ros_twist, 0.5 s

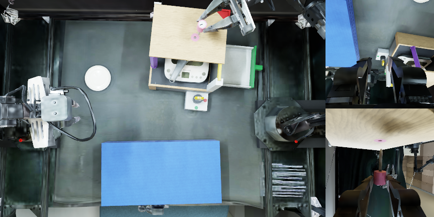R 267 -119 291, -38 88 -28, -91 -41 -3, 24. L 28 216 295, 6 -49 -87, 99 12 0, 25. Camera -4 5 848, 8 -2 -100, 0 -100 2

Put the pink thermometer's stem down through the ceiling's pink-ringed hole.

right_twist: {linear: {x: 0.002, y: 0.006, z: -0.010}, angular: {x: 0.02, y: 0.03, z: -0.01}}
right_gripper: {position: 0.000}
left_twist: {linear: {x: 0.000, y: 0.000, z: 0.000}, angular: {x: 0.00, y: 0.00, z: 0.00}}
left_gripper: {position: 0.026}
